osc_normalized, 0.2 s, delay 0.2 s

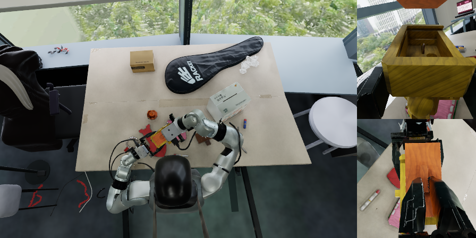R 215 30 254, -16 67 -72, 81 51 29, 8. L 218 63 182, 51 -85 13, -79 -52 -33, 62. Camera 3 -15 1039, 33 -2 -94, -6 -100 0

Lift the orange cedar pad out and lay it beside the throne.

[0.175, -0.022, 0.028, 0.056, 0.058, -0.206, 1.00, 0.000, 0.000, 0.000, 0.000, 0.000, 0.000, 0.48]
